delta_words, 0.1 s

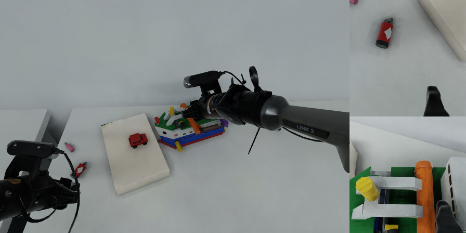R 61 451 454, -22 71 66, 94 -1 33, 32. L -245 433 207, 9 84 54, 99 0 -17, 38. Camera 585, -2 73 68, 100 3 0

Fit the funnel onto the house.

R right 0 close 1 L left 15 down 22 away 30 tipnear 4 cw 4 tipleft 1
